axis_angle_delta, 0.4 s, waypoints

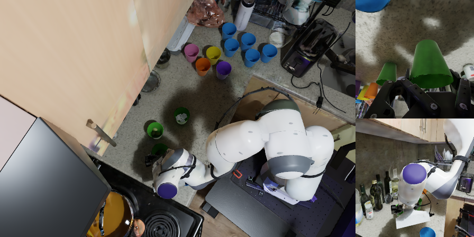R 484 257 127, 43 -35 -83, 64 77 0, 78. Camera 285 389 1424, 17 -22 -96, -79 -61 0

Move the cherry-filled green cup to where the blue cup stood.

position: 0.2 0.1 -3.9; rotation: -0.54 -0.77 -0.33 2.0; gripper: 3.8
